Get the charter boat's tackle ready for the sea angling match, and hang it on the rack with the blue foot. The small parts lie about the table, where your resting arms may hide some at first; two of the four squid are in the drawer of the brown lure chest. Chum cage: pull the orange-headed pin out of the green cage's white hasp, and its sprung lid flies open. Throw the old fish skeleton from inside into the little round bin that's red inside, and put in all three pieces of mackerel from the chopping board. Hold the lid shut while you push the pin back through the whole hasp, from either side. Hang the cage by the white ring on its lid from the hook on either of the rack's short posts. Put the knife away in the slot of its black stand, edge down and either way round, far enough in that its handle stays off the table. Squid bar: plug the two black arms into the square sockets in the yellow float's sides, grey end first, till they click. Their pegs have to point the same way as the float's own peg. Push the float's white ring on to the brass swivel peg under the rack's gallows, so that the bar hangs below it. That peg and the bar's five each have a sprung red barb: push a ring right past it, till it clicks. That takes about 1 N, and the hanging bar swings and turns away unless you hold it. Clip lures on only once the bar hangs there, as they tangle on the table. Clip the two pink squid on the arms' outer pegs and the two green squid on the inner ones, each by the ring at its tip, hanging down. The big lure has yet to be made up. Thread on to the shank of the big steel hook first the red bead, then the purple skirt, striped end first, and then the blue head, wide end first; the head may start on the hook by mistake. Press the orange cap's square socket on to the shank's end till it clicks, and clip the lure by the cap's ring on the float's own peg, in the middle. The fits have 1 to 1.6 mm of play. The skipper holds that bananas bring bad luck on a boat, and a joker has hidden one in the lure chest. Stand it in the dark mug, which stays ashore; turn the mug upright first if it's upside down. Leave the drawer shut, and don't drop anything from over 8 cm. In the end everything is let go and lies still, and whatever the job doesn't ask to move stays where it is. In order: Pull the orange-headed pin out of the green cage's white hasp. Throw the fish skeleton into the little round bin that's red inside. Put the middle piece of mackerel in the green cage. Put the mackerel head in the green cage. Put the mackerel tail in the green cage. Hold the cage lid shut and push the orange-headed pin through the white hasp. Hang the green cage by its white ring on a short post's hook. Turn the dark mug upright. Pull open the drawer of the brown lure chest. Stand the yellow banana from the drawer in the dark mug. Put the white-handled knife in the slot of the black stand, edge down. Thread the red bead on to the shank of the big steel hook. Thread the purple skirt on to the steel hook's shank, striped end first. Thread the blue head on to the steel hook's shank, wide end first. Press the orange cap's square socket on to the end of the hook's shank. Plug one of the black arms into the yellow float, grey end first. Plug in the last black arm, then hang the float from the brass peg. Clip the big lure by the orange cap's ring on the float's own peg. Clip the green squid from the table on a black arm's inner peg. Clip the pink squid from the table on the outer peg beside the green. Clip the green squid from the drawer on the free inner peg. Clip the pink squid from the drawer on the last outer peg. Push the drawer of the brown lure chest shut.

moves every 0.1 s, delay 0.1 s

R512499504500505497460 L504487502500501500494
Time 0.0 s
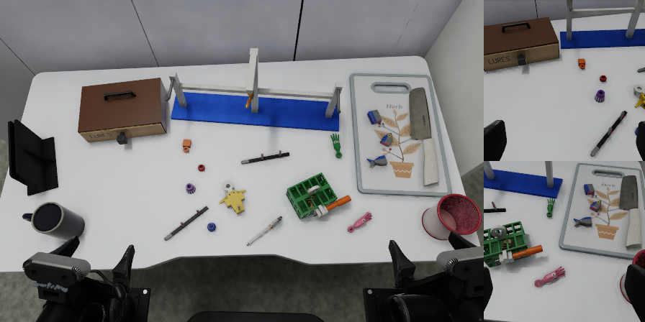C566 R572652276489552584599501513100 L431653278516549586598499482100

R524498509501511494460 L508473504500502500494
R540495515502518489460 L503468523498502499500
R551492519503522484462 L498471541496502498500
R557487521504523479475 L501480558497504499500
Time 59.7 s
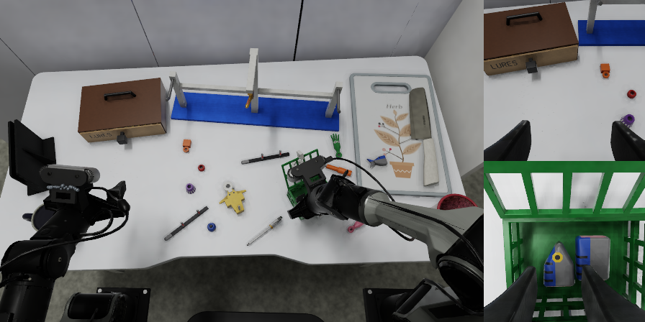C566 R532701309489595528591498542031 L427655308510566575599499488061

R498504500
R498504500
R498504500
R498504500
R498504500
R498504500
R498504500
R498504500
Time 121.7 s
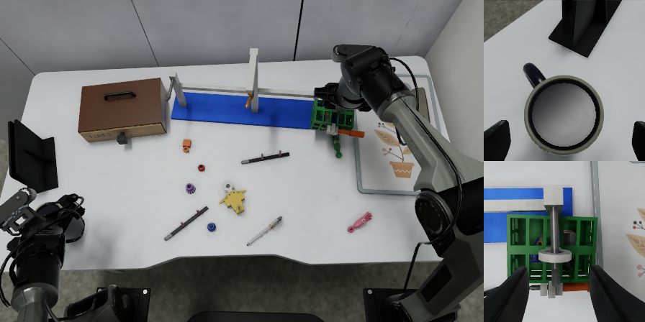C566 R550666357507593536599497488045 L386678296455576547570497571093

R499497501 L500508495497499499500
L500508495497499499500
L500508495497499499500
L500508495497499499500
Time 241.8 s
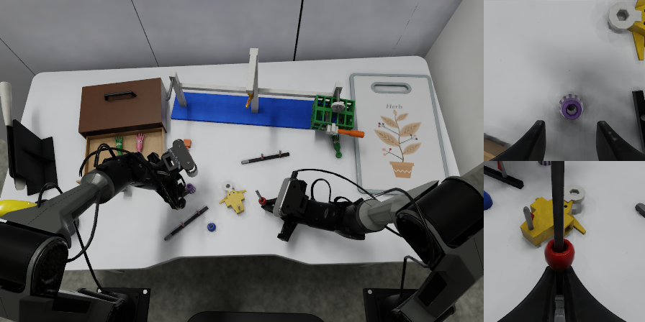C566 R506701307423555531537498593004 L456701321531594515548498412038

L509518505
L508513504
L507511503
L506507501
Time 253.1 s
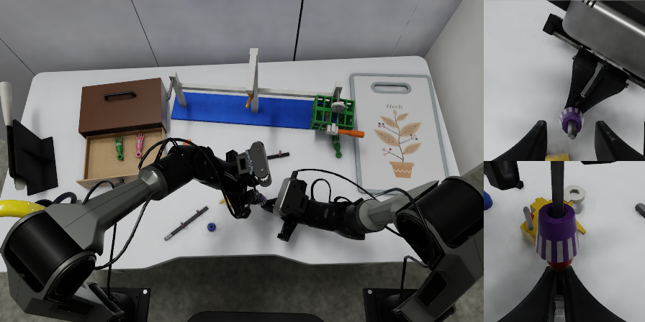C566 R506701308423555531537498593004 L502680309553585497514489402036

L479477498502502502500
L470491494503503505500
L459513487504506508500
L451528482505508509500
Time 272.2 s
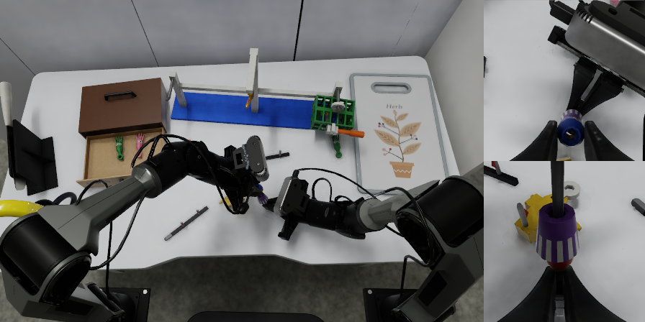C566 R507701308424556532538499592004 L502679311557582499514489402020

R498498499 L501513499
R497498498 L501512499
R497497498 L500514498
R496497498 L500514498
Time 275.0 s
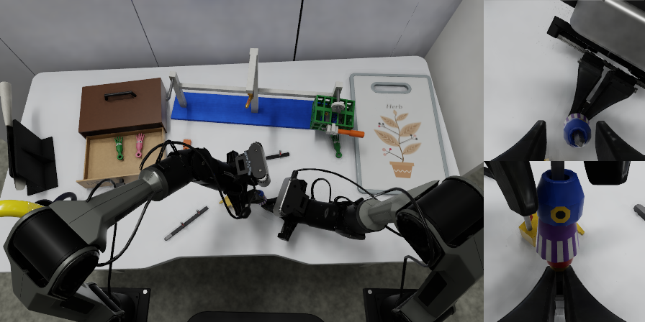C566 R506701308423555532537498593004 L503684311557582500515490402037

L488464500500498499500
L474474504502489499500
L463487507503480499500
L449506510504470498500
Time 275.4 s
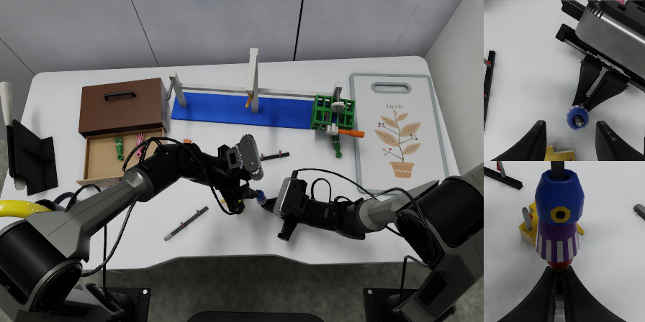C566 R506701308423555532537498593004 L496676312557582507524491403037

L441517514506464498500
L439521520507460497500
L442520525508459496500
L449519534509458495500
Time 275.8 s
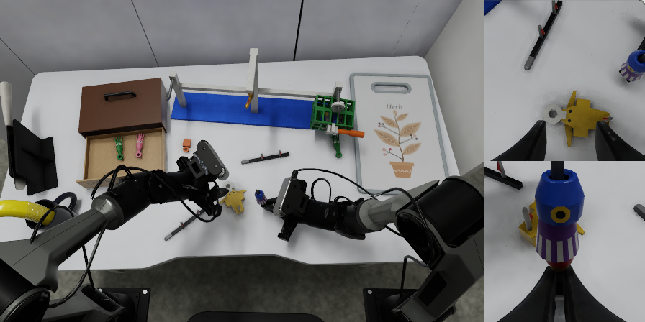C566 R506701308423555532537498593004 L476685317548580535562497421037

L453518541509459495500
L458519550509458495500
L460522554508458495500
L468520548507465495500
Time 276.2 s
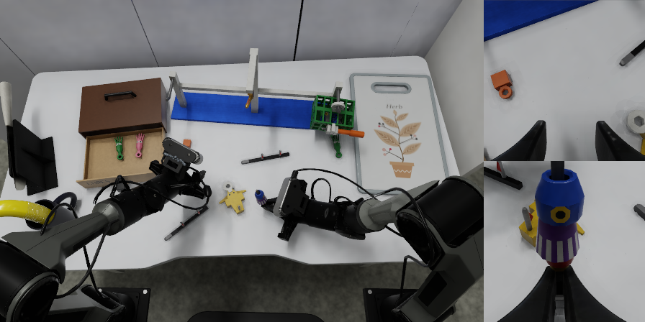C566 R506701308423555532537498593004 L463691331530575559589501454037

L474515542506471497500
L482507532505478497500
L487504524504483497500
L494501514503491498500
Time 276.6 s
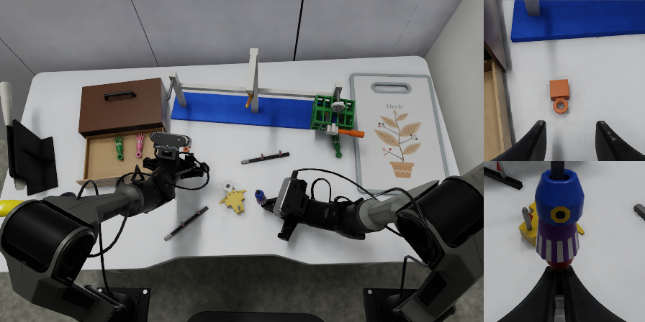C566 R506701308423555532537498593004 L454698344509570570599501485037

L498498508502496498500
L501497505501498498500
L502497504
L502497504
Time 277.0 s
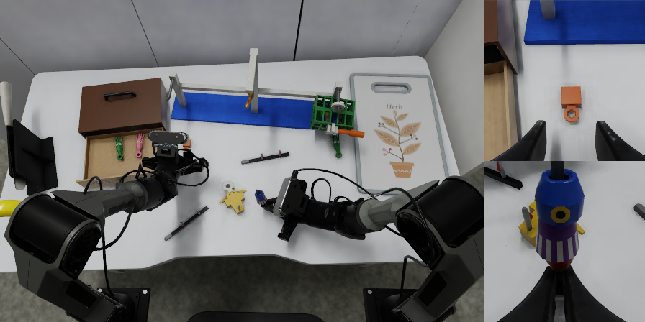C566 R506701308423555532537498593004 L453698345507570571599501489037

L502497503
L502497503
L502497503
L502496503
L502497503
L502497503
L502496503
L502497503
L502497503
L502497503
L502496503
L502496503
L502497503
L502497503
L502496503
L502496503
L502497503
L502497503
L502497503
L502496503
L503501509
L503505514
L504511521502501498500
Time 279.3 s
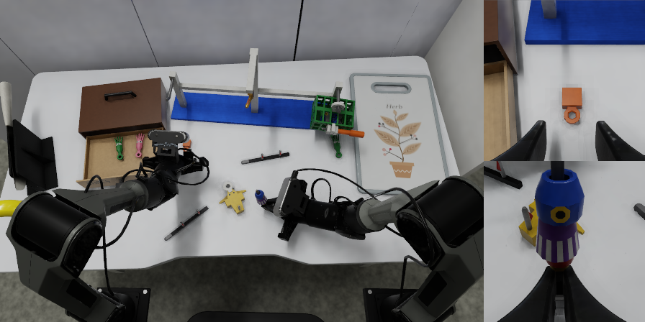C566 R506701308423555532537498593004 L453700346507570571600501490037

L505514526502502498500
L505512524502502498500
L505509521
L504506516
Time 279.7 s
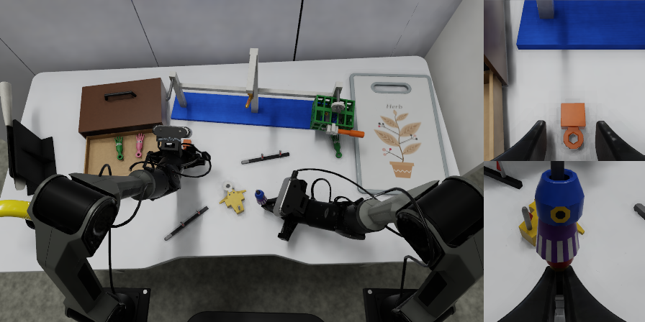C566 R506701308423555532537498593004 L453705353508570571599500489037

L504504514
L503501510
L503498507
L502496504502500499463
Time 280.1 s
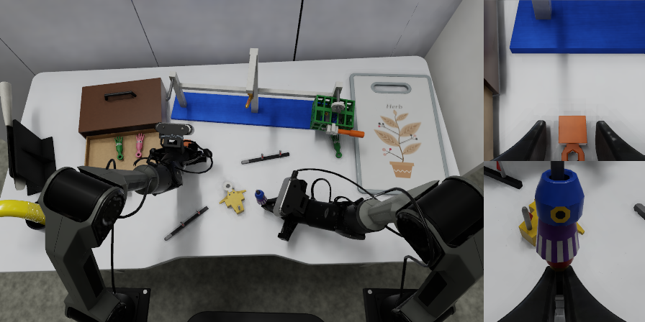C566 R506701308423555532537498593004 L454708355508570571599500489037

L502496504502500499463
L502496504501500499479
L502497503501501499482
L502497502501501499482
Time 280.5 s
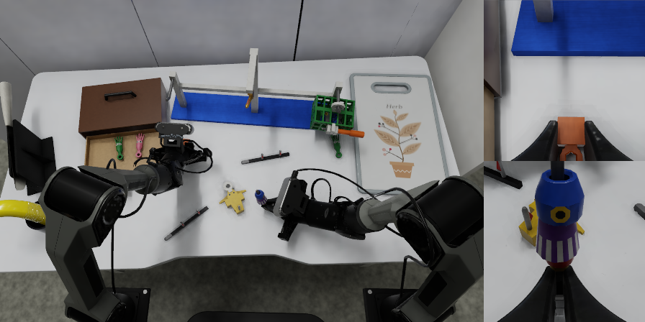C566 R506701308423555532537498593004 L453707356508569572599500489019

L503497503501501499482
L502498502
L502498502
L502494502
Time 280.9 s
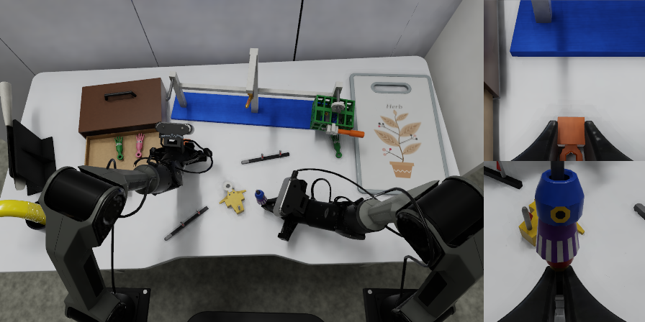C566 R506701308423555532537498593004 L454707356508569572599500489019

L502490502
L502491502
L502491502
L503492502
L503493502
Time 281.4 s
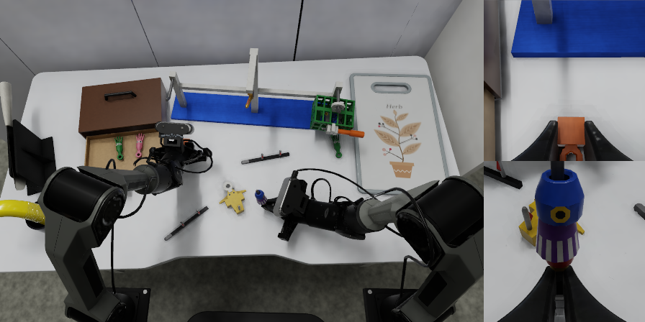C566 R506701308423555532537498593004 L454707356508569572599501489019

L503493502
L503493502
L503493502
L503493502
L503493502
L502494502
L502496502
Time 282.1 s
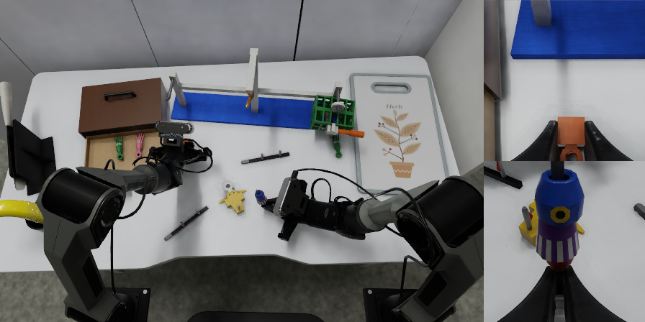C566 R506701308423555532537498593004 L454706356509569572599500488019

L501497502
L501498501
L500498501
L500498501
L500498501
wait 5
L500492500
L500483500
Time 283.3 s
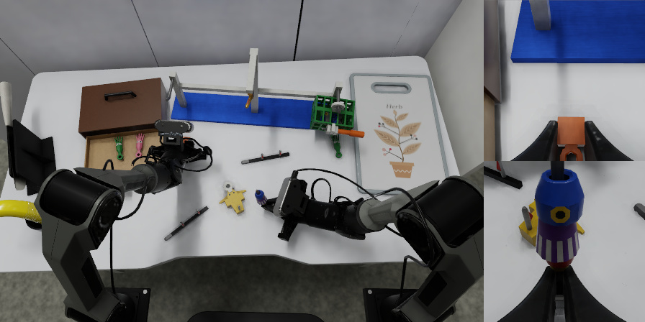C566 R506701308423555532537498593004 L454705356509568572599499488019

L503475493503507505490
L505470487506513509490
L509472475510524517490
L515476465514534523490
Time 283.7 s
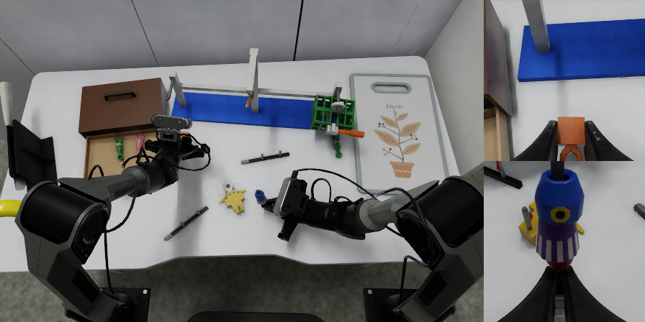C566 R506701308423555532537498593004 L455694353513564575597507478019

L518477461517540527490
L520475461519542527490
L521474461520542527490
L521474461520542527490
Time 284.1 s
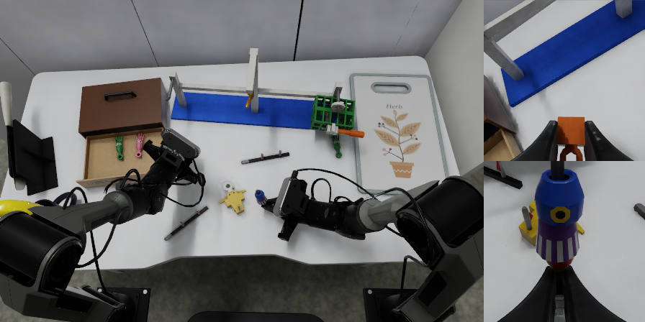C566 R506701308423555532537498593004 L460686341530556577571540443019

L520475461520542527490
L520476460519541527490
L521481462518540529490
L521487464516539531490
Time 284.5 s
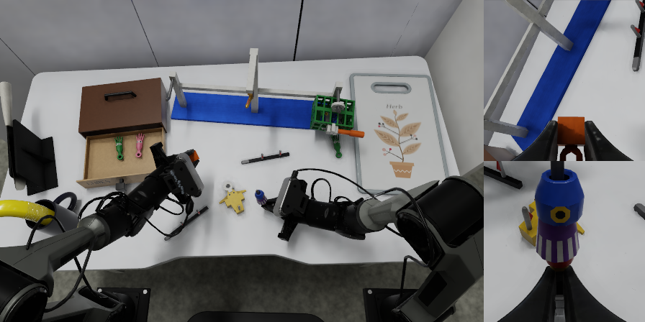C566 R506701308423555532537498593004 L468675328550550570523571433019

L524495470516537534490
L526499476516536536490
L531500483518534538490
L534501487520533540490
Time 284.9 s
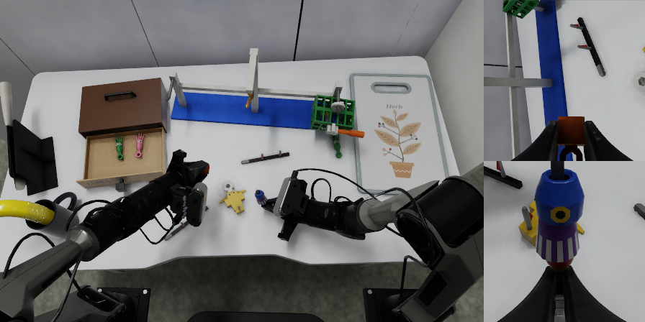C566 R506701308423555532537498593004 L476674320556559558467580450019

L536501488522533541490
L536501488523533542490
L536501485524533542490
L536499482525534543490
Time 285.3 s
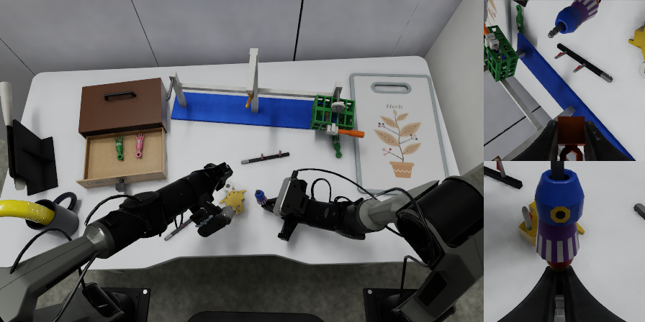C566 R506701308423555532537498593004 L488671316549567556422563493019

L533499481523531539490
L529499482521526534490
L519508488514517522490
L511516493508509513490
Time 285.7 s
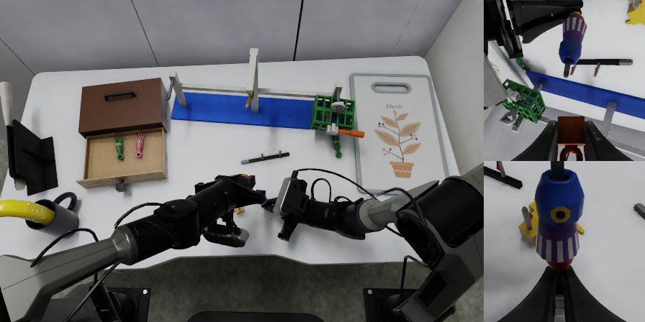C566 R506701308423555532537498593004 L497669311542569559409528531019

L505516497503504507490
L502513498501501504490
L500511497500501503490
L499511497499501503490
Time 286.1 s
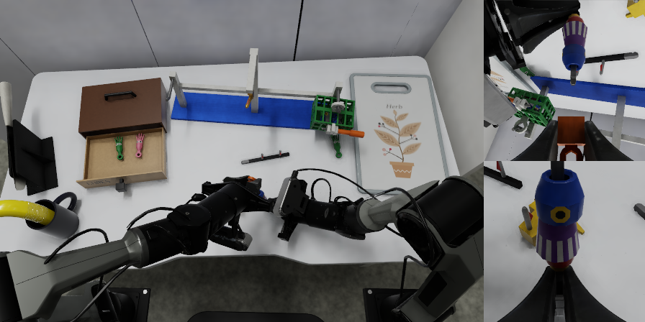C566 R506701308423555532537498593004 L499670311542568560409524535019

L499511497499501503490
L499511497499501504490
L499511497499500503490
L499511497499501503490
L499511497498501503490
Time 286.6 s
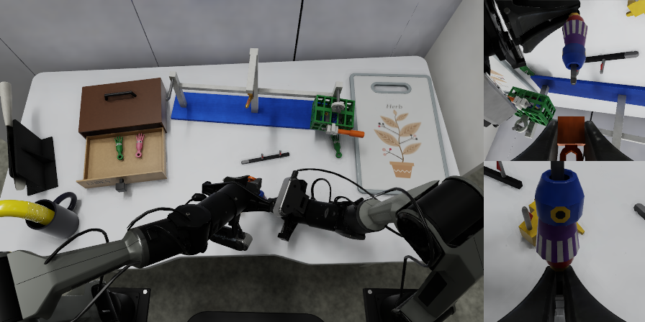C566 R506701308423555532537498593004 L499670311542568561409524535019

L499511496498501503490
L498511497499501504490
L499511497499500503490
L499510497499500503490
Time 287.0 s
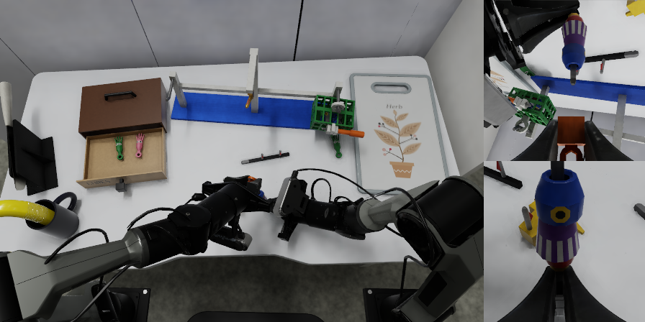C566 R506701308423555532537498593004 L499670311541568561410524535019

L499511497498500503490
L499511497498501503490
L499511497498501503490
L499510497499500503490
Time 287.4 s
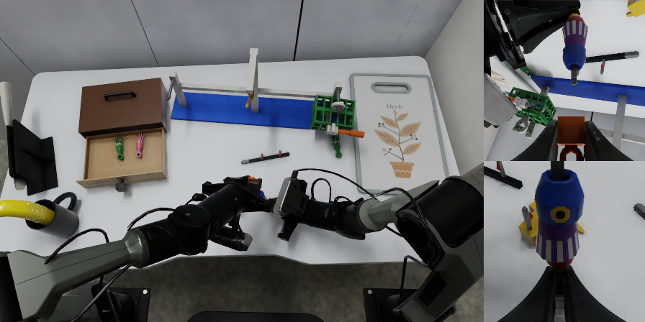C566 R506701308423555532537498593004 L499670311541568560410524535019

L498510498499500503490
L498510498498500503490
L499510497499500503490
L499510497499500503490
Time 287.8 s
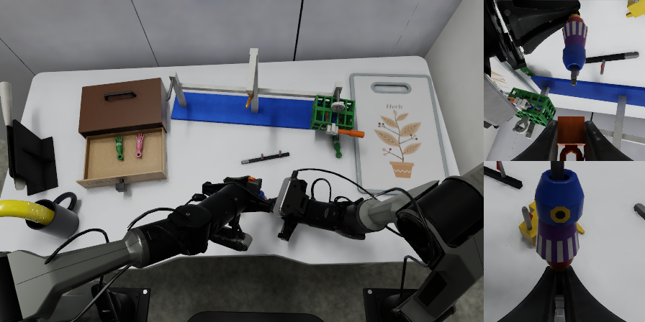C566 R506701308423555532537498593004 L499670311541568560410524536019

L499510497
L499510497499501503490
L499510497499501503490
L499510497499501503490
L499512497498501504490
L500514497498502506490
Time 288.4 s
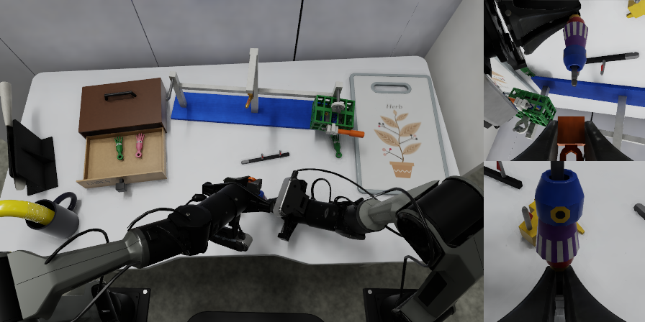C566 R506701308423555532537498593004 L499671311541568560409524535019

L500515497498502505490
L501514497498501503490
L502510498
L500508498
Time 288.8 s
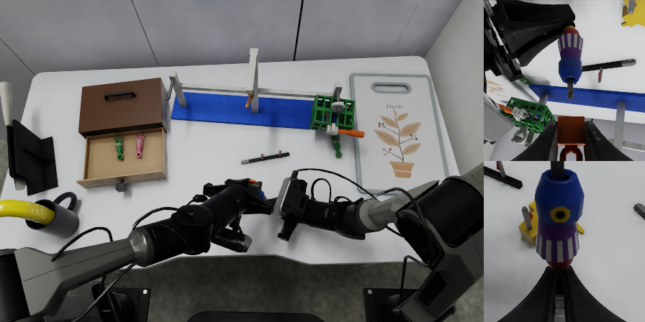C566 R506701308423555532537498593004 L499673310540571559409521536019

L500507498
L500506498
L500506498
L500507498
L500506498
L500507498
L500507498
L500507498
L500506498
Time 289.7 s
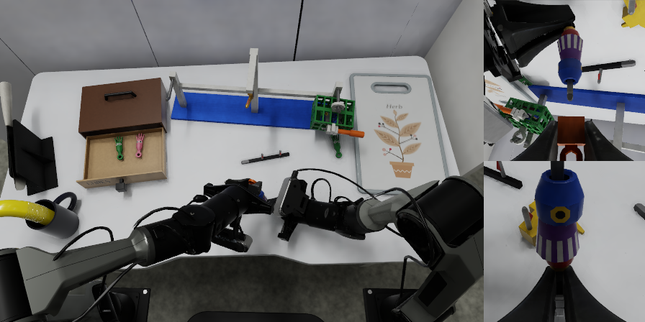C566 R506701308423555532537498593004 L499674310540571559409521536019

L500506498
L500505498
L500505498
L500505498
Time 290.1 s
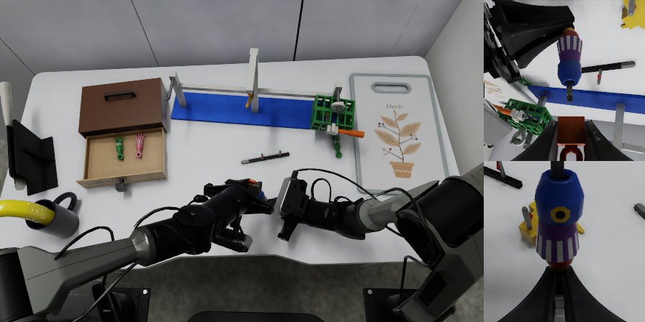C566 R506701308423555532537498593004 L499674310539571559409521536019

L500504498
L500503498
L500503498
L501502498
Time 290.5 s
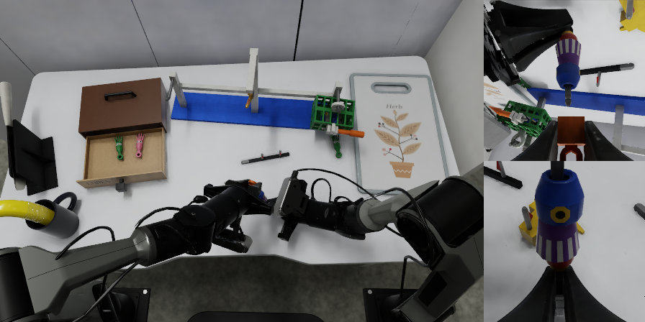C566 R506701308423555532537498593004 L499675310539571558409520536019

L501502499
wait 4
L501501499
L501502498
L501504497500500501490
L502505497
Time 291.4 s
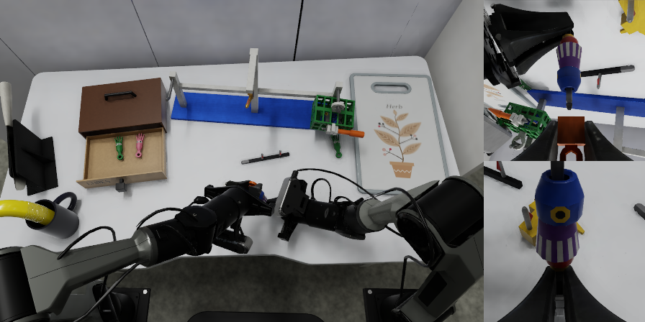C566 R506701308423555532537498593004 L499675310539571558409520536019

L501506498
L500507499
L500508500
L501509500
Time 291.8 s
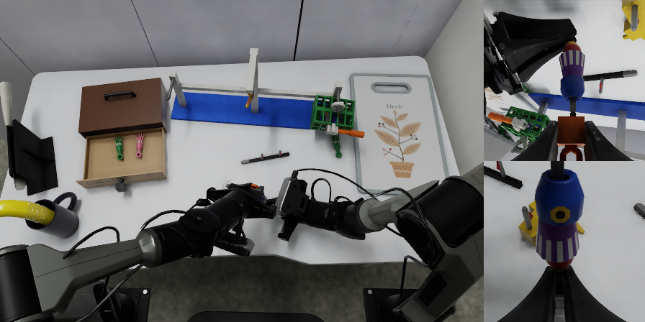C566 R506701308423556532537498593004 L500677309539571558409520536019

L501512499
L501514498
L500511498
L500506498
